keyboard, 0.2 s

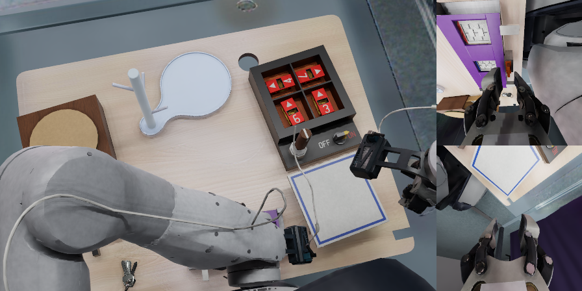R 327 791 187, 0 100 1, 47 -1 88, 44. L 46 946 80, 0 100 0, 13 0 -99, 23. Camera 1029, 0 95 32, 100 0 0

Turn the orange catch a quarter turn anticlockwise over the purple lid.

L> f4 x6
